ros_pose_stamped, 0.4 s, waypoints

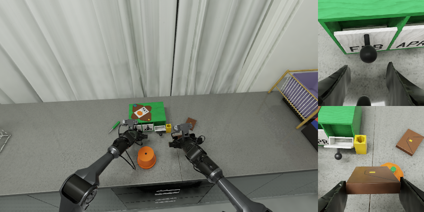R 352 -164 161, 75 8 -66, 11 -99 0, 58. L 451 76 57, 64 -8 -77, -12 -99 0, 39. Camera -50 -27 854, 66 -4 -75, -7 -100 0
right_pose: {position: {x: 0.3519, y: -0.1644, z: 0.1614}, orientation: {x: -0.910, y: -0.048, z: -0.412, w: 0.023}}
right_gripper: {position: 0.0578}
left_pose: {position: {x: 0.4511, y: 0.0760, z: 0.0569}, orientation: {x: 0.938, y: -0.057, z: 0.342, w: 0.021}}
left_gripper: {position: 0.0390}

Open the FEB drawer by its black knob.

right_pose: {position: {x: 0.3303, y: -0.1958, z: 0.1666}, orientation: {x: -0.917, y: -0.073, z: -0.390, w: 0.046}}
right_gripper: {position: 0.0476}
left_pose: {position: {x: 0.4690, y: 0.0742, z: 0.0680}, orientation: {x: 0.930, y: -0.052, z: 0.363, w: 0.018}}
left_gripper: {position: 0.0384}
